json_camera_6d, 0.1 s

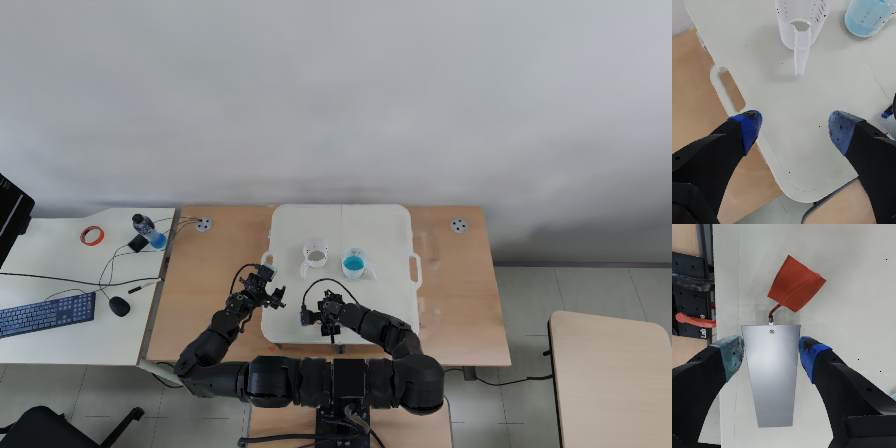R -32 331 1336, -14 46 88, -15 -88 44, 43. L -190 189 1260, 37 -18 91, 86 45 -26, 54. Camera 1365, -1 -48 -88
{"right": {"position": [-0.032, 0.331, 1.336], "rotation": [-0.979, 0.065, -0.192, -0.146, -0.884, 0.444], "gripper": 0.043}, "left": {"position": [-0.190, 0.189, 1.260], "rotation": [0.359, -0.876, -0.322, 0.856, 0.447, -0.261], "gripper": 0.054}}

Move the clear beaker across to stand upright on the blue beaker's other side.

{"right": {"position": [-0.030, 0.334, 1.344], "rotation": [-0.980, 0.069, -0.184, -0.145, -0.885, 0.442], "gripper": 0.031}, "left": {"position": [-0.190, 0.189, 1.260], "rotation": [0.359, -0.876, -0.322, 0.856, 0.447, -0.261], "gripper": 0.055}}
